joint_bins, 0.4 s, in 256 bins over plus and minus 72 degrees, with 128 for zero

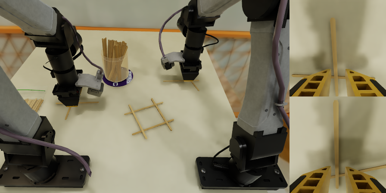R joints 12 116 76 -51 1 -79, 354 -159 20, 0 0 -100, 100 2 0, 19. L joints -3 90 43 -44 0 83, 227 221 18, -1 1 -100, -100 -8 1, 20. Camera -165 7 454, 69 -2 -72, 0 -100 3

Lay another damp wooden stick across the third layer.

128 129 127 130 128 128 55 128 130 127 130 128 128 54
